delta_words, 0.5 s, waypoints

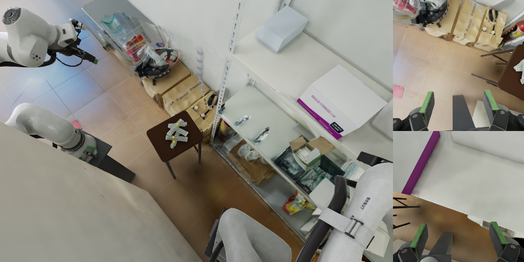R 537 620 143, 20 88 43, 89 2 -45, 91. L -503 790 683, 23 93 30, 88 -6 -48, 76. Camera 1938, 0 93 37, 100 0 0

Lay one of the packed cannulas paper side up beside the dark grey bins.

L right 70 down 48 near 32 tipnear 10 cw 2 tipright 1 close 4
